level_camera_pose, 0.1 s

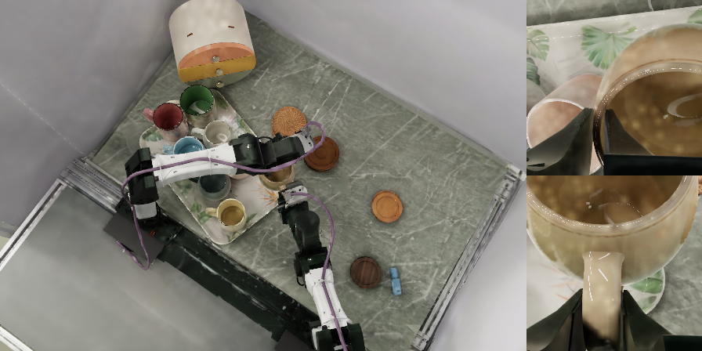R 60 1287 303, -33 31 89, 94 -1 35, 15. L 22 1255 401, 30 84 45, 49 26 -83, 6. Camera 1439, 0 96 26, 100 0 0
R515822326467531589594499535015 L506814350530584545549526417006

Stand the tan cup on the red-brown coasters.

R515822326467531589594499534000 L506814350530585544549525417027
